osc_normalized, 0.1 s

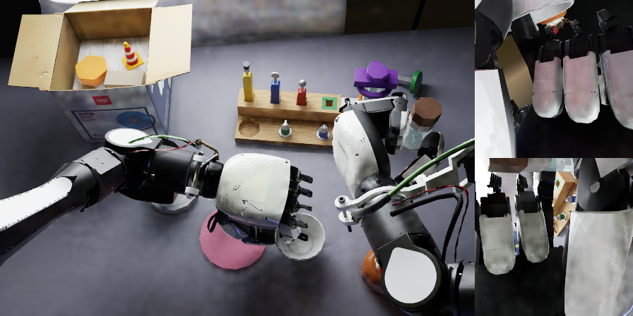R 475 -191 145, 46 -53 -71, -75 -66 0, 26, tips 40 97 67, 43 45 73, 22 73 5, 37 71 -9, 48 71 -25. L 369 -10 28, -72 -20 -67, -5 -94 33, 1, tips 45 -84 65, 44 -55 68, 22 -72 11, 34 -72 -3, 47 -70 -18. Camera 136 -7 712, 47 7 -88, 1 -100 -8

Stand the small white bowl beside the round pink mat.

[0.000, 0.000, 0.000, 0.000, 0.000, 0.000, 0.62, 0.000, 0.000, 0.000, 0.000, 0.000, 0.000, 0.000, 0.000, 0.000, 0.000, 0.000, 0.000, 0.000, 0.000, 0.000, -0.003, 0.004, -0.010, 0.000, 0.000, 0.000, 1.00, 0.000, 0.000, 0.000, 0.000, 0.000, 0.000, 0.000, 0.000, 0.000, 0.000, 0.000, 0.000, 0.000, 0.000, 0.000]
